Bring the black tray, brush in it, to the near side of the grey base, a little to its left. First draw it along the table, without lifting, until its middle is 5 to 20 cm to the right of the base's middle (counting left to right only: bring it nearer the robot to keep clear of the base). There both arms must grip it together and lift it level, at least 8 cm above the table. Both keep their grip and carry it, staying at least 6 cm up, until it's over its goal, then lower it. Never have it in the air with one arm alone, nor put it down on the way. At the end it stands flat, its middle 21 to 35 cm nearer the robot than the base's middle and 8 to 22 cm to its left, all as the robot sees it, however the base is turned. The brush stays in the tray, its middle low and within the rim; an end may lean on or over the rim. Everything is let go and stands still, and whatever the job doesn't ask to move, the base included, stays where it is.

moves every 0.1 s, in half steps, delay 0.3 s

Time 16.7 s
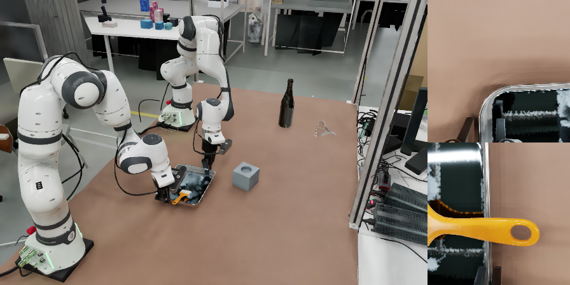C533 R449752524506598517467518407008e398593477 L494753576494598483466482408023e486602661

hold
hold
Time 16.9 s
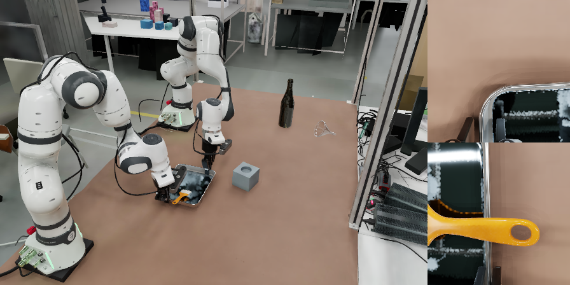C533 R449752524506598517467518407008e398593477 L494753576494598484466482408023e486602661

L500498500500500500478
L500498500500500500478
L500498500500500500480
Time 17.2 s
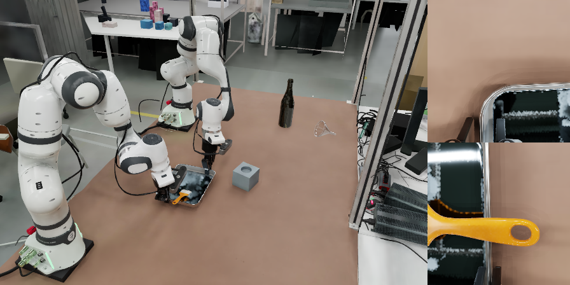C533 R449752524506598517467517407008e398593477 L494753576493598484466483408023e486602661

L500498502500500500490
L500500502500498500492
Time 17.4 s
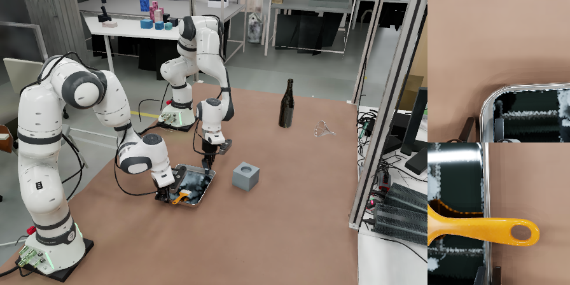C533 R449752524506598517467517407008e398593477 L494753576494598484466483408016e486602661

L500500502500500500491
L500500502500500500491
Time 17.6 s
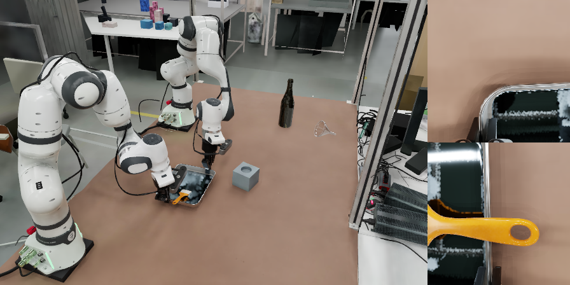C533 R449752524506598517467517407008e398593477 L494753576494598484466483408009e486602661

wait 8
R502484500 L500480502
R502468500 L500460502
R502430500 L500422502
R500396500 L500386502
R498366502 L500358502
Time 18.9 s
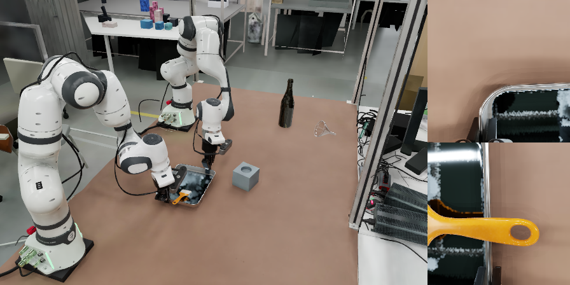C533 R449752524506598517467517407008e398593476 L494753576493598484466483408009e486602661

R494348503 L496344502496504496492
R487362505 L492360501496504496492
